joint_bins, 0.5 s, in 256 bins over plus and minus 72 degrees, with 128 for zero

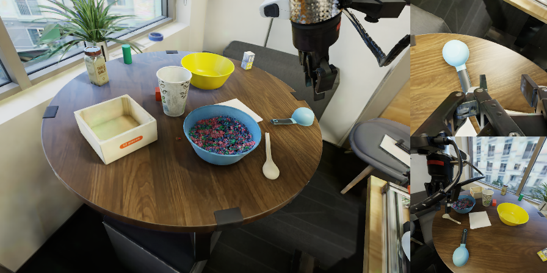R joints 5 -7 6 -117 -15 90 -21, 426 10 160, -30 -33 -89, -57 82 -11, 45. Camera 421 514 392, 33 -66 -67, -85 -52 10

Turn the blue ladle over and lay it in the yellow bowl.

128 148 128 139 118 126 114 131
